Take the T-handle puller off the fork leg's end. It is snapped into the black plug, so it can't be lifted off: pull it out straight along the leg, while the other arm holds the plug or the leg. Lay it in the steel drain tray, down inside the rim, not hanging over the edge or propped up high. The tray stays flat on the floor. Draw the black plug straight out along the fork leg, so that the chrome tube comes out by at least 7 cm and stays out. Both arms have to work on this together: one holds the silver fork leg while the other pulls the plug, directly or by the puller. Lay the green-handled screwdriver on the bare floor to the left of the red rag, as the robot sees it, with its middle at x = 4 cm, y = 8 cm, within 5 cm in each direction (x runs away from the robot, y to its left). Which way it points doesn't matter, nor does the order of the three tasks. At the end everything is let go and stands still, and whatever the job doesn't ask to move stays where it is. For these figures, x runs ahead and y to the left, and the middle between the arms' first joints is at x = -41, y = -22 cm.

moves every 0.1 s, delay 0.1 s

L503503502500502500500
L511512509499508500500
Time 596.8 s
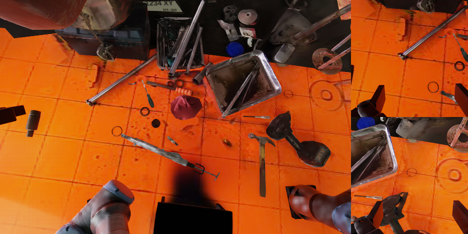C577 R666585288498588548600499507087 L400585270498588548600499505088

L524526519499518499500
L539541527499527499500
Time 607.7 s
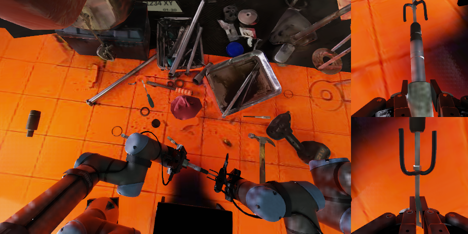C577 R562678214504600499537499593007 L516682233563573474462500408031

R513500494
R513500494
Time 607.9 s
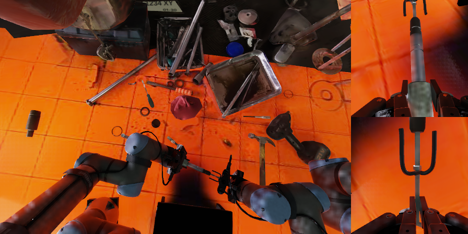C577 R565678213504600499538499593007 L516682233563573474462500407031

R514500494
R517500493
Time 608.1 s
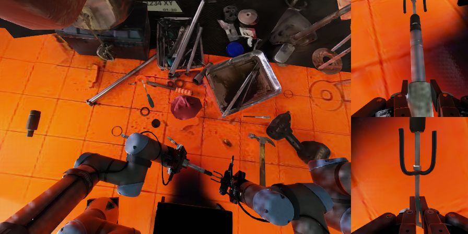C577 R567678212504600499538499593007 L516682233563573474462500407031

R517500493
R517500492
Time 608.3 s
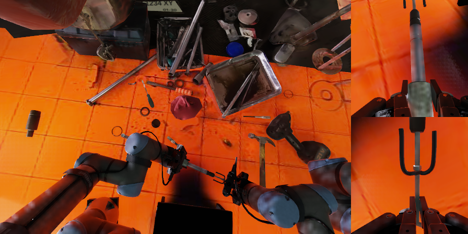C577 R570678211504600499537499593007 L516682233563573474462500408031

R518500492
R517500492
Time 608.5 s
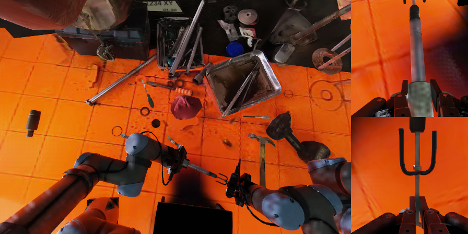C577 R572677210504600499538499593007 L516682233563573474462500408031

R513500494
R513500494
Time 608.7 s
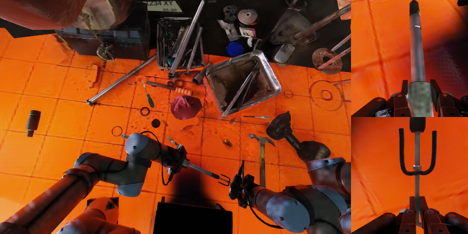C577 R575677209504600499538499593007 L516682233563573474462500408031

R514500494
R517500493
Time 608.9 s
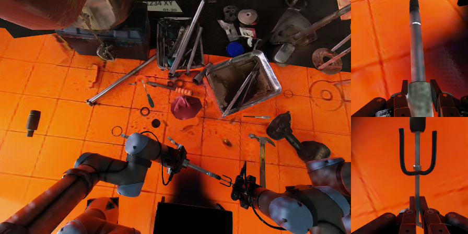C577 R577677208504600499538499593007 L516682233563573474462500408031

R517500493
R517500492
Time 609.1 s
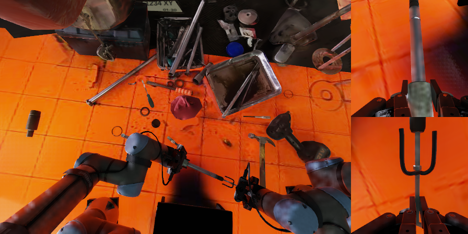C577 R580677207504600499537499593007 L516682233563573474462500408031

R518500492
R518499492
